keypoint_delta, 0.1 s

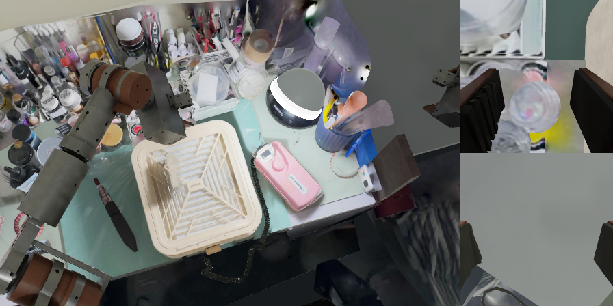R 421 916 398, -12 95 28, 52 -18 84, 72. L -100 973 373, 38 91 13, 33 0 -95, 43. Camera 1021, 0 96 29, 100 0 0

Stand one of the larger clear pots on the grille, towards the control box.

L499501500500498505504498495
